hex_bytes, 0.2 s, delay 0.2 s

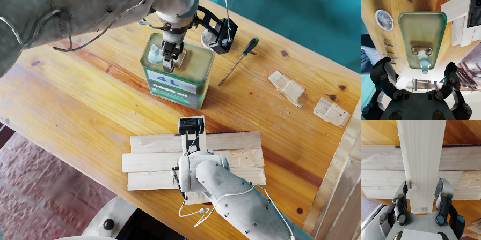R 45 838 104, -2 96 26, 100 1 5, 74. L -7 611 346, 2 100 5, -34 5 -94, 120. Camera 878, 0 97 26, 100 0 0

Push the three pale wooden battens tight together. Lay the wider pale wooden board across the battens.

7E77F982F8008008008F6800800800800800800000
